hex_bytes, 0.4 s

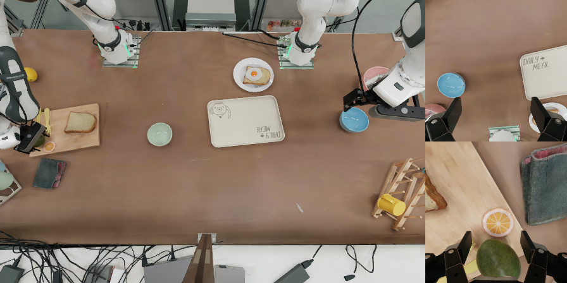R -792 966 323, 0 100 0, -35 0 -94, 72. L 478 612 319, 3 100 4, -99 3 13, 88. Camera 1035, 1 95 33, 100 -1 0

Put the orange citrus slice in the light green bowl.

81280C9188008008002E7800800800800800800000
